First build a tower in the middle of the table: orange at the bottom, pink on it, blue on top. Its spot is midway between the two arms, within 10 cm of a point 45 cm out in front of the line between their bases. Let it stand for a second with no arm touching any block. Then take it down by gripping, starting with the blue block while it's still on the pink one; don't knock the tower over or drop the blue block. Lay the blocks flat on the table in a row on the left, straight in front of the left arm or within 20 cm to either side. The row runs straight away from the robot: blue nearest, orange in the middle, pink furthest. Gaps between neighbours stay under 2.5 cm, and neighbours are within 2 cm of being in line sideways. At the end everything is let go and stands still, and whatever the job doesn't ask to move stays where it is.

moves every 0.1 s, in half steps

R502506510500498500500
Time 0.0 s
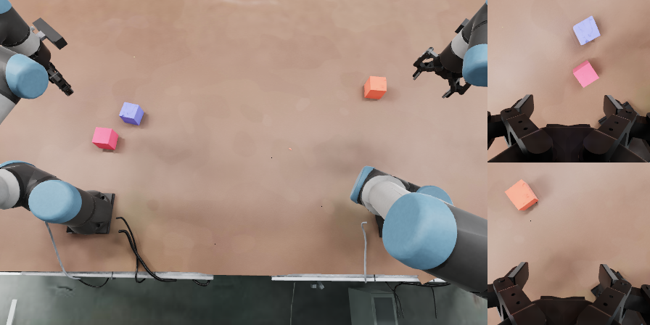C572 R630690368501600498575498434085 L365691372496600497574501433085

R505524534500490500500
R509552570500478500500
R512588610500464502500
R509628644500452502500
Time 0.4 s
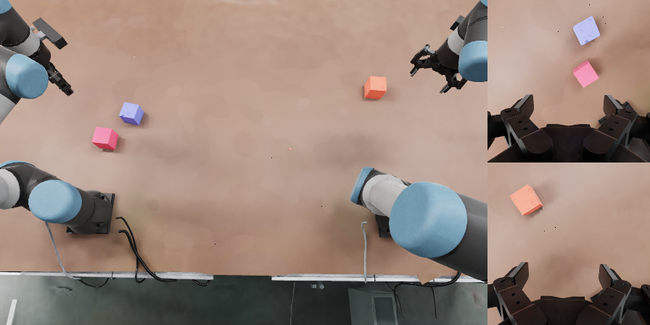C572 R632695375501600499580498440085 L365690372496600497574501433085

R503666666500440502500
R491698674500434502500
R488662634500448502500
R478676624500446502500
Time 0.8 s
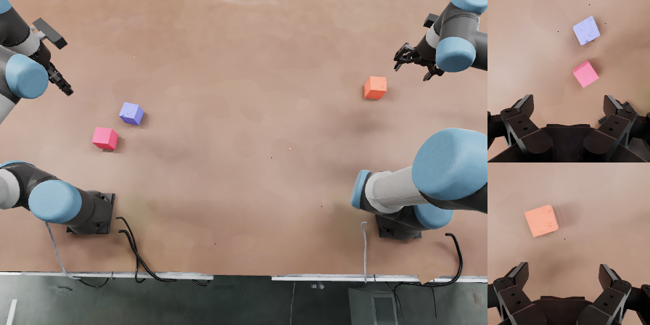C572 R632714395501600500592499461085 L365690372496600497574501433085

R470682609500448502500
R462688599500448502500
R461678583500452502500
R465644559500462502500
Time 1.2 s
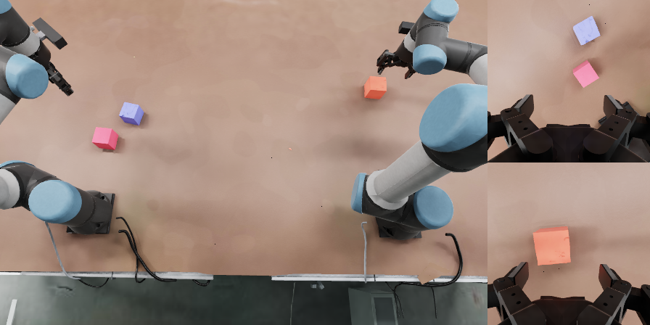C572 R628735408501600500598500481085 L365690372496600497574501433085

R475598534498474502500
R482560516498484502500
R488534506498492500500
R492520500
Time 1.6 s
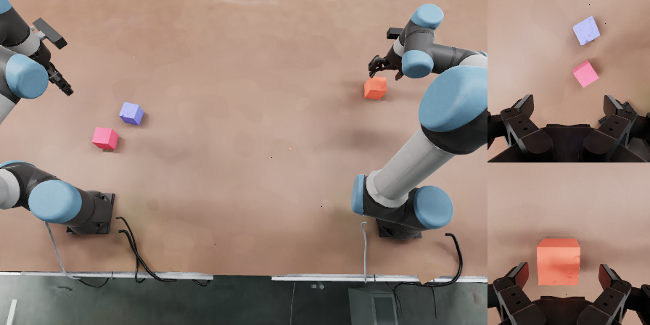C572 R626744411500600500599500489085 L365690372496600497574501433085

R494512498
R496510496
R498508496
R500504496
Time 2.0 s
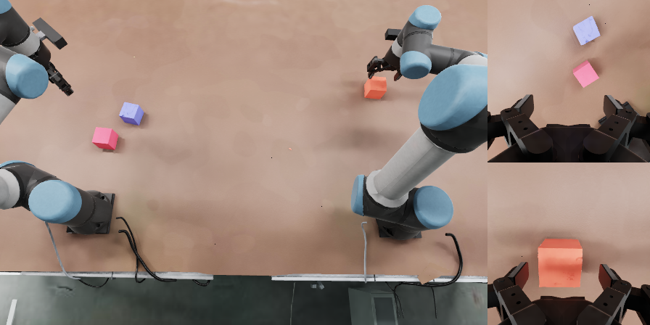C572 R626745411500600500599500490085 L365690372496600497574501433085

hold
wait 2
R496508496
R492516494
R490526492
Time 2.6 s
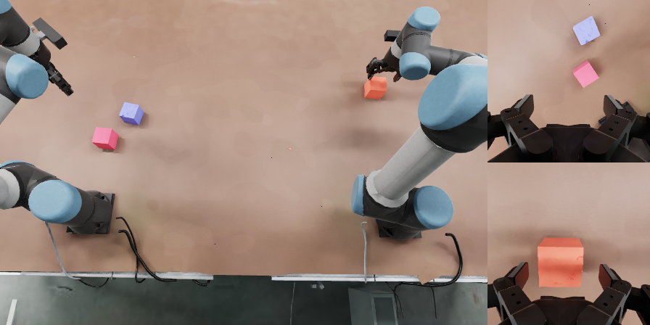C572 R625746411500600500599500490085 L365690372496600497574501433085

R488534492
R490538494
R494542496
R496542498
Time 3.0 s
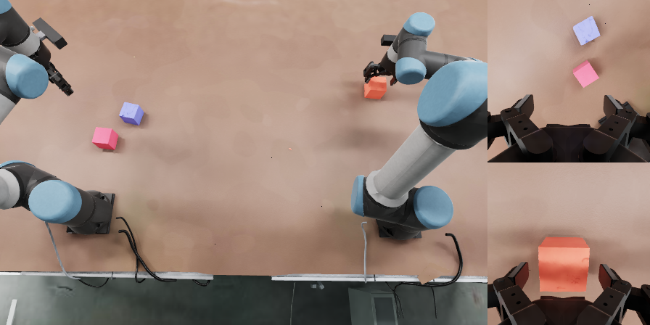C572 R624750410500600500599500490085 L365690372496600497574501433085

R498544500
R498544500
R500544502
R500540502
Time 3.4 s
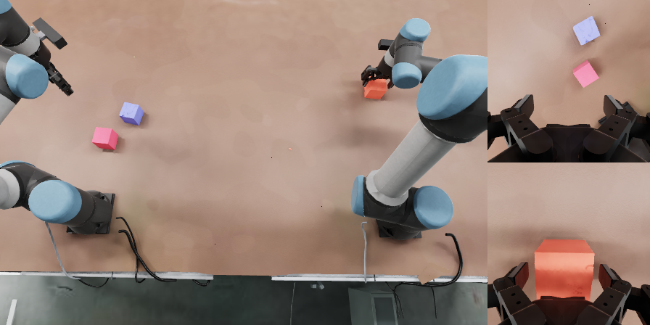C572 R624756410500600500599500490085 L365690372496600497574501433085

R500534502
R500526502500498500460
R500518500500498500460
R500512500500498500460
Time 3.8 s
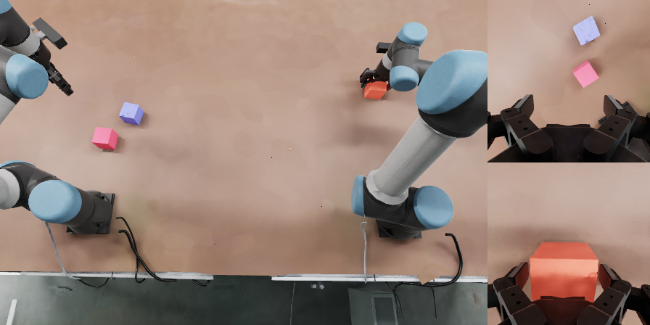C572 R624759410500600500600500490080 L365690372496600497574501433085

R500506500
R500504502500500500460
R500502502500500500460
R500502502500500500460
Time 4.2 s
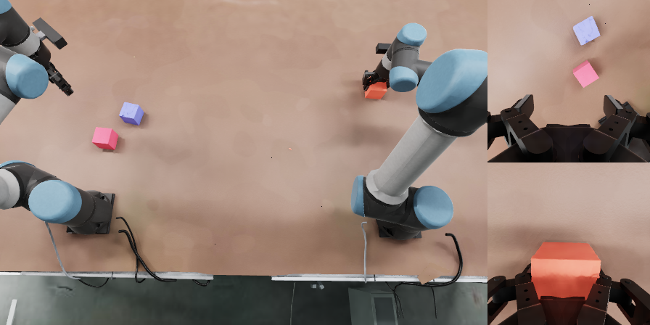C572 R624760410500600499600500491055 L365690372496600497574501433085

R500500502502500500460
R500488502502500500460
R500478502
R488456500
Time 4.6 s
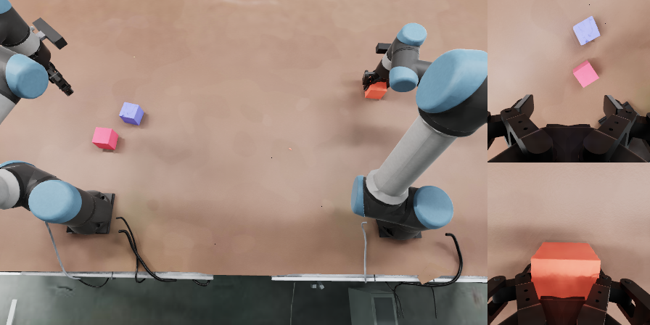C572 R624759410500600500600500491055 L365690372496600497574501433085

R478438498
R472436498
R468438501
R476454500
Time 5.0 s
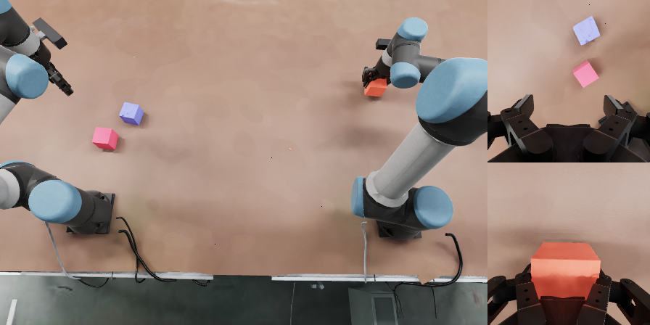C572 R621753409500600500600500491055 L365690372496600497574501433085

R484468502
R490478502
R494486502
R498488502
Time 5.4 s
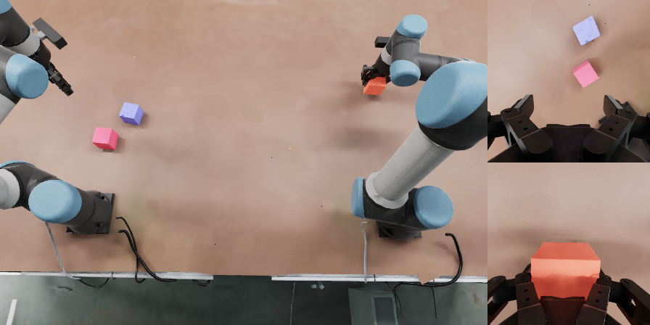C572 R620751409500600500600500491055 L365690372496600497574501433085

R498490502
R500490502
R500494502
R500496502
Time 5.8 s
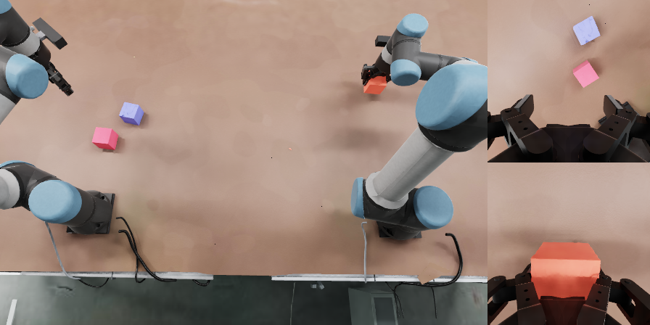C572 R620750409500600500600500491055 L365690372496600497574501433085

hold
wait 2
R486502506
R448500523
R391500546498498500490
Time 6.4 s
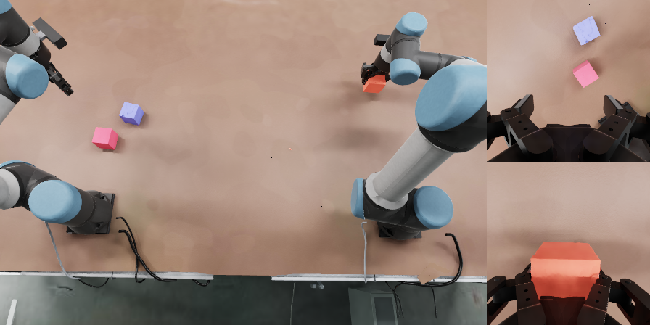C572 R617749411500600501600500491055 L365690372496600497574501433085

R315502567498496500490
R235506577498494500490
R271506560498494500490
R215512547498494500490
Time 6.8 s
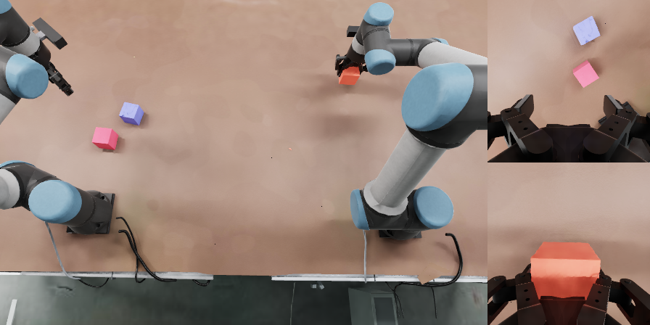C572 R592749419500600500600500493055 L365690372496600497574501433085

R284512526
R220516509498494500490
R284516500
R218522475498494500490
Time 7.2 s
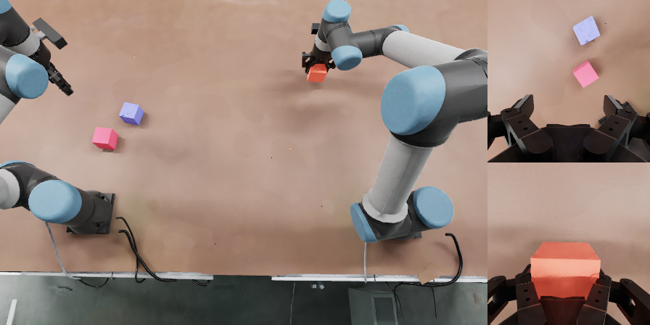C572 R563749422500600500600500495055 L365690372496600497574501433085

R282520474
R225524443498494500490
R289522450
R247526420500494500490
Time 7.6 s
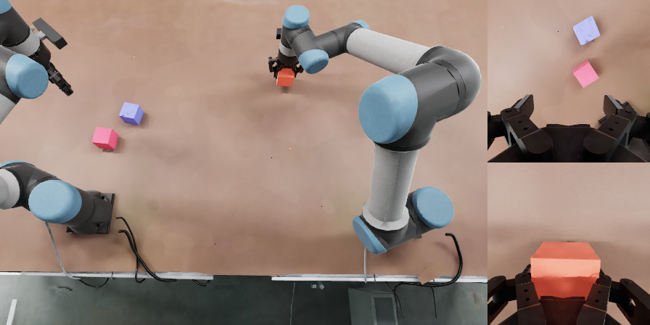C572 R533751418500600500600500497055 L365690372496600497574501433085

R309524433
R284528410
R292528402498496498490
R322526407
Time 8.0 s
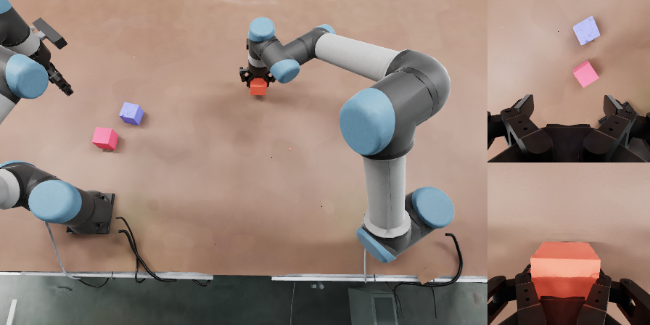C572 R507752408499600501600501499055 L365690372496600497574501433085

R373522428
R423518453
R460516475
R482514486
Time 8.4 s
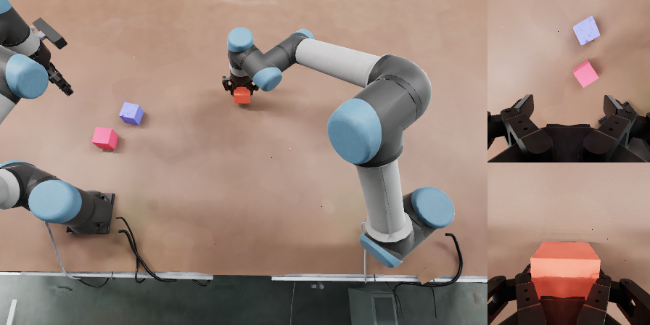C572 R495754401500600500600500500055 L365690372496600497574501433085

R494512494
R502508500
R508504504
R508500506
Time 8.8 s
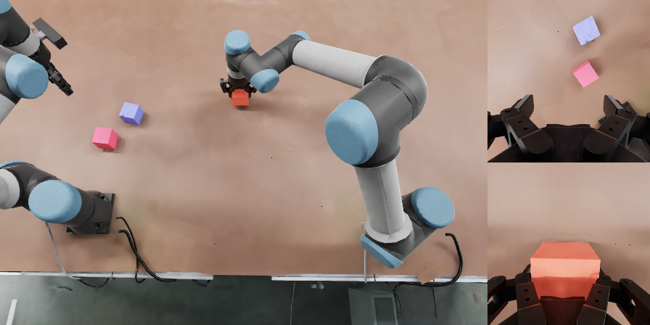C572 R493755400500600499600500500054 L365690372496600497574501433085

R508498506
R508498504
R506498502
R504498502
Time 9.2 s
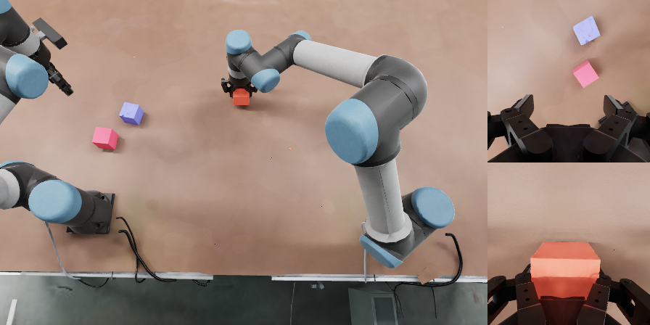C572 R494756401501600499600499500054 L365690372496600497574501433085

R502496500
R498494500
R498494500
R496494500
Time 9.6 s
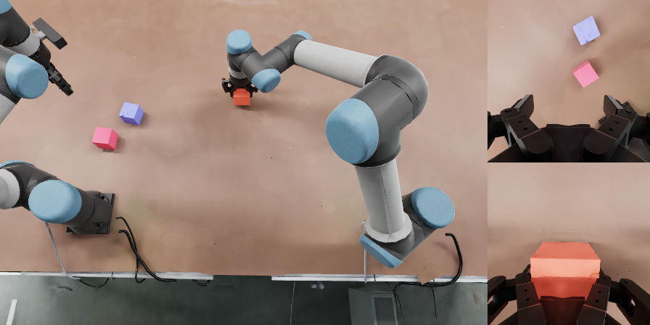C572 R495756401501600499600499500054 L365690372496600497574501433085

R498496500
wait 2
R498506500
R498512500
R498518498
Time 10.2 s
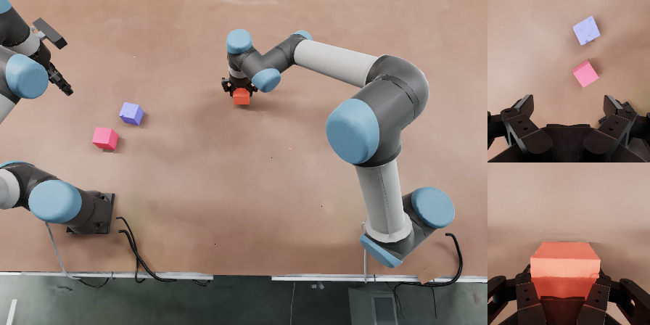C572 R494755401500600500600500500054 L365690372496600497574501433085

R500524498
R500530496
R500534496
R500534496
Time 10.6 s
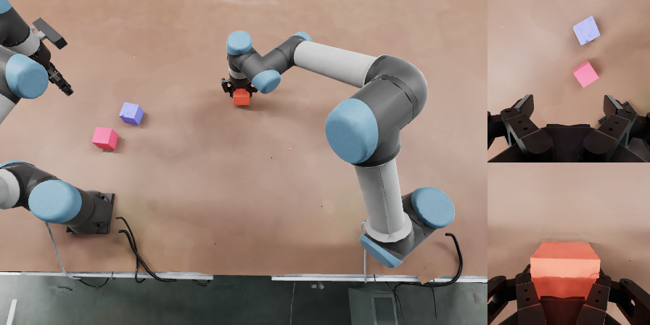C572 R494757401500600500600500500054 L365690372496600497574501433085

R502530496
R502526496
R502522496
R502518496498498500514
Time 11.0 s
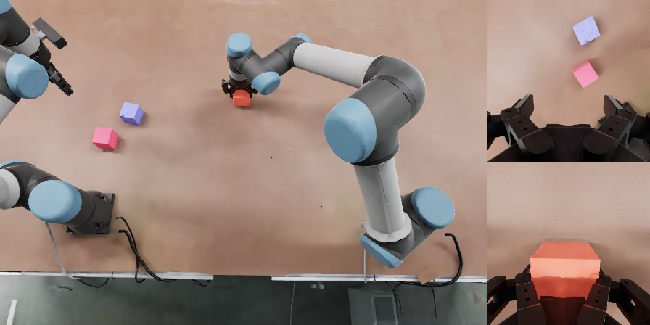C572 R494758401500600500600500500054 L365690372496600497574501433085

R502516496
R502514496
R500510498
R500506498500500500507
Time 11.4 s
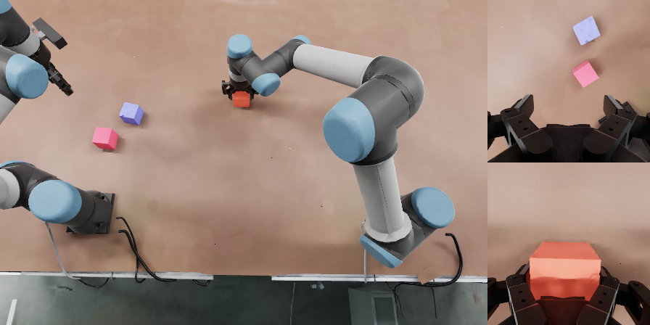C572 R494760401500600500600500500068 L365690372496600497574501433085

R500500500500500500494
hold
R500496502
R500480502500500500521
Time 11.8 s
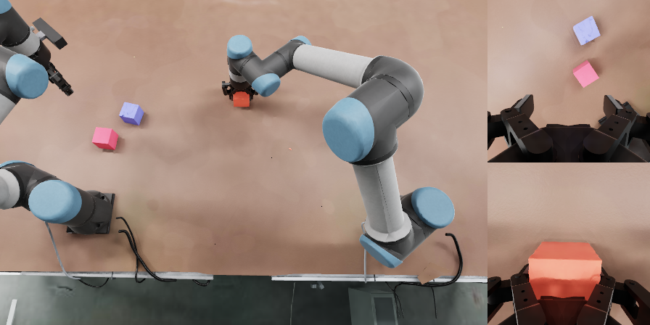C572 R494760401500600500600500500061 L365690372496600497574501433085

R500466502500500500524
R502436502500500500524
R506406502502500500524
R538386497502500500514
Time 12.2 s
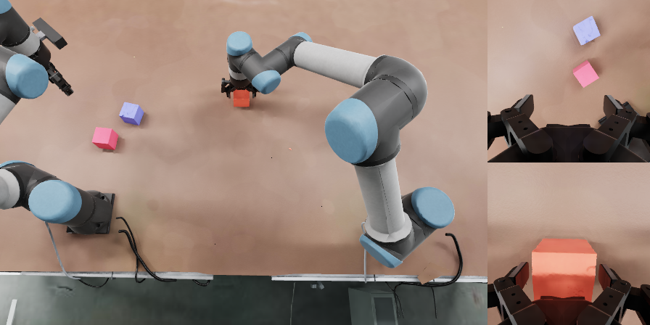C572 R495756400500600499600500501085 L365690372496600497574501433085

R570376491
R602372486
R624374482
R636378480
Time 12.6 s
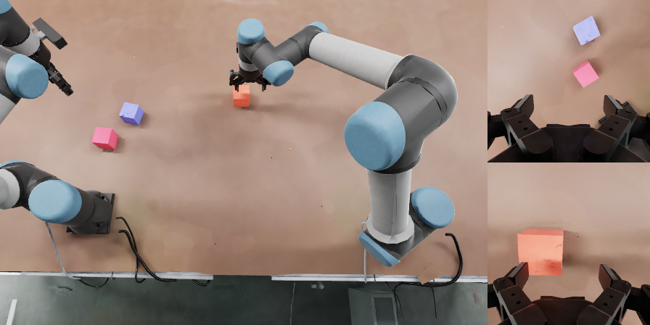C572 R505742399500600499600500501085 L365690372496600497574501433085

R606406484
R608408482
R612406482
R624398480
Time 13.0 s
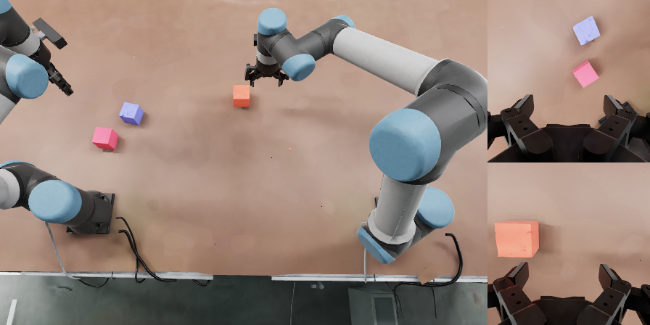C572 R519731397500600499600500501085 L365690372496600497574501433085

R636390478
R642386477
R610410482
R610410480
